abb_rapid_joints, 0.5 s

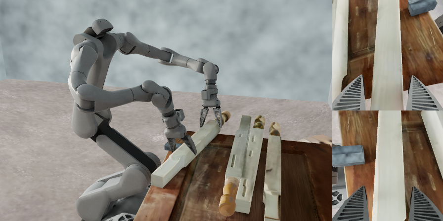R joints -29 -60 -54 -119 4 -52 58, 512 -154 62, 23 31 -92, 97 -14 20, 107. L joints 22 57 55 -91 -1 13 -70, 562 192 69, 14 -40 -91, -97 13 -20, 107. Camera 968 -1668 856, -32 88 -34, 94 34 0
T_ROB_R: MoveAbsJ [-28.6,-60.4,-53.7,-119.0,4.2,-51.6,58.0], vmax, fine, tool0;
T_ROB_R: g_MoveTo 107.2;
T_ROB_L: MoveAbsJ [22.2,57.0,54.9,-90.9,-1.1,13.2,-70.1], vmax, fine, tool0;
T_ROB_L: g_MoveTo 107.3;

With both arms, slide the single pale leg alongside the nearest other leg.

T_ROB_R: MoveAbsJ [-28.2,-60.2,-54.4,-118.7,4.6,-51.3,57.1], vmax, fine, tool0;
T_ROB_R: g_MoveTo 107.9;
T_ROB_L: MoveAbsJ [20.4,57.4,58.2,-90.7,-2.4,13.2,-68.2], vmax, fine, tool0;
T_ROB_L: g_MoveTo 107.2;
